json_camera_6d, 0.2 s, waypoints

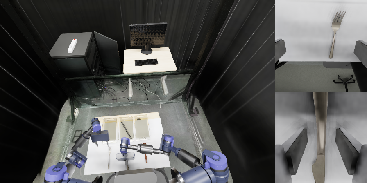R -102 651 1197, 2 64 77, -100 7 -4, 35. L -328 507 1187, 6 86 50, 100 -9 2, 90. Camera 1354, -3 -64 -77
{"right": {"position": [-0.102, 0.651, 1.197], "rotation": [0.080, 0.762, -0.642, -0.997, 0.073, -0.037], "gripper": 0.035}, "left": {"position": [-0.328, 0.507, 1.187], "rotation": [-0.064, -0.501, 0.863, 0.996, -0.086, 0.024], "gripper": 0.090}}

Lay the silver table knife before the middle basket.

{"right": {"position": [-0.103, 0.632, 1.175], "rotation": [0.079, 0.763, -0.642, -0.997, 0.073, -0.036], "gripper": 0.059}, "left": {"position": [-0.328, 0.507, 1.187], "rotation": [-0.065, -0.501, 0.863, 0.996, -0.087, 0.025], "gripper": 0.090}}
